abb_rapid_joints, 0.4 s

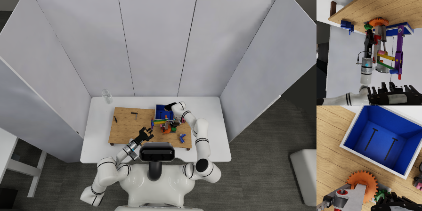R joints 70 102 -129 -31 -108 -74 184, 417 -152 126, 0 0 -100, 42 -91 0, 12. L joints 24 -108 121 101 45 35 121, 306 42 316, 69 -72 -2, 72 69 -11, 14. Camera -162 13 1510, 48 -2 -87, -1 -100 2
T_ROB_R: MoveAbsJ [70.1,102.1,-129.5,-31.0,-108.1,-74.3,184.2], vmax, fine, tool0;
T_ROB_R: g_MoveTo 12.1;
T_ROB_L: MoveAbsJ [24.2,-108.0,121.1,101.2,45.1,34.7,120.5], vmax, fine, tool0;
T_ROB_L: g_MoveTo 13.9;

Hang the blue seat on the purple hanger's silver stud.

T_ROB_R: g_MoveTo 0.0;
T_ROB_L: g_MoveTo 14.0;
